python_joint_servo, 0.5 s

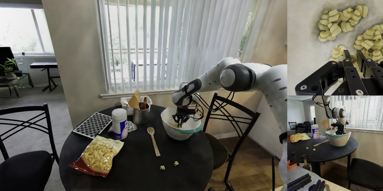R joints -5 48 4 -90 -1 134 14, 677 -9 73, -7 4 -100, 25 97 2, 16. Camera -89 521 736, 87 -26 -42, -28 -96 2
arm.servo_j([-0.082, 0.829, 0.071, -1.570, -0.018, 2.344, 0.249])
arm.gripper.move(0.016)

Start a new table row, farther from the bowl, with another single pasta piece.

arm.servo_j([0.012, 0.508, 0.054, -1.772, -0.051, 2.347, 0.368])
arm.gripper.move(0.003)
